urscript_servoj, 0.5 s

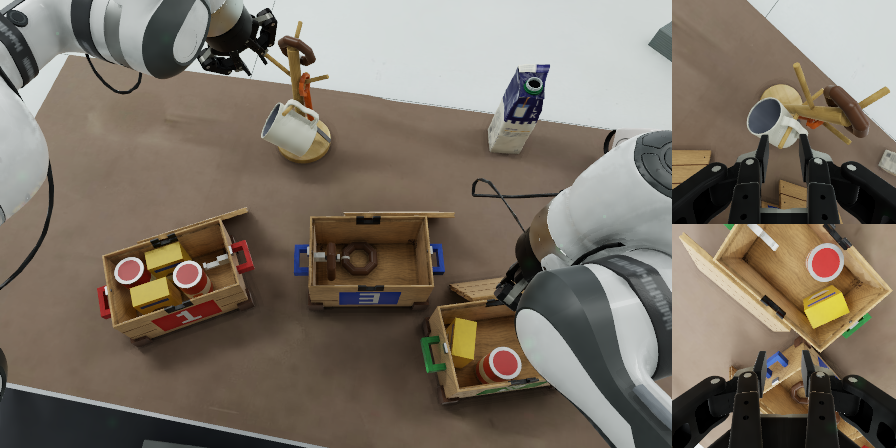R joints 23 -22 3 -130 1 114 147, 416 -199 256, 10 3 -99, -86 50 -7, 34. L joints -14 13 -2 -89 1 125 -53, 713 253 299, 38 -8 -92, 57 -76 30, 31. Camera 147 0 880, 44 9 -89, 19 -98 -1
servoj([0.3986, -0.3875, 0.0481, -2.2754, 0.0116, 1.9981, 2.5593]) # right
rq_move(156) # right
servoj([-0.2524, 0.2225, -0.0414, -1.5594, 0.0244, 2.1877, -0.9245]) # left
rq_move(166) # left

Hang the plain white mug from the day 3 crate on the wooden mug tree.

rq_move(155) # right
servoj([-0.2734, 0.1329, -0.0681, -1.9051, 0.3663, 2.8145, -0.4713]) # left
rq_move(167) # left
